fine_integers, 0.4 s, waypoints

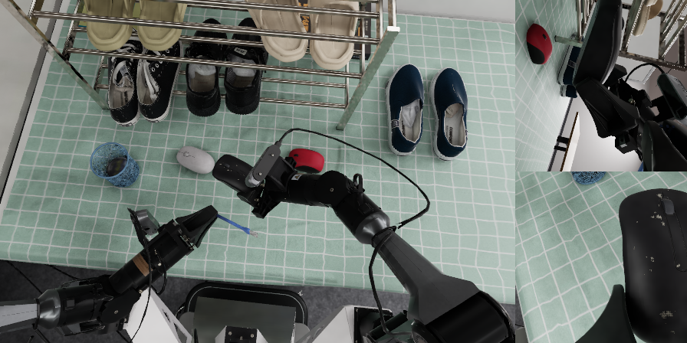R 271 6 153, 19 69 -70, 90 -41 -17, 62. L 188 75 214, 74 -67 -10, 18 4 98, 6. Camera 75 -18 869, 30 2 -95, 10 -100 1
27066,609,15253,-21346,-12629,-7550,6188,18757,7519,21431,15004,8021,5134,574

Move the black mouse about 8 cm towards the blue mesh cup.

27556,2972,8922,-22176,-14707,-7008,2174,18726,7508,21403,15028,7997,5146,0
